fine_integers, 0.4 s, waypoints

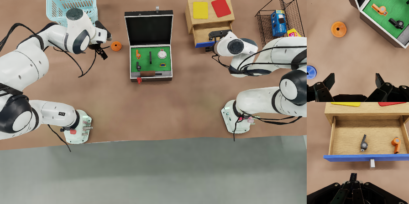R 388 -386 132, 43 -1 -90, 4 -100 3, 0. L 362 309 216, 0 -1 -100, -79 -61 0, 89. Camera -156 16 1217, 20 0 -98, -6 -100 -1
38773,-38554,13188,30451,744,6934,42,36210,30928,21634,28139,-13866,33,8940

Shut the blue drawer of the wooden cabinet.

41458,-38634,9029,30740,889,6775,43,36248,31013,21655,28054,-14089,-1,8940
